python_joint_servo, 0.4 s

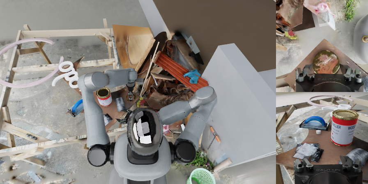R joints -142 -58 88 134 92 1 38, 328 148 81, 41 75 -52, 87 -49 0, 76. L joints 119 81 -66 -81 -73 33 45, 519 63 15, 0 0 -100, -100 2 0, 73. Camera -187 41 1190, 54 -3 -84, -1 -100 2
right.servo_j([-2.482, -1.011, 1.530, 2.346, 1.610, 0.020, 0.669])
right.gripper.move(0.076)
left.servo_j([2.072, 1.419, -1.159, -1.417, -1.266, 0.576, 0.792])
left.gripper.move(0.073)

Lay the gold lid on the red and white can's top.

right.gripper.move(0.075)
left.servo_j([1.872, 1.320, -1.112, -1.484, -1.164, 0.458, 0.980])
left.gripper.move(0.062)
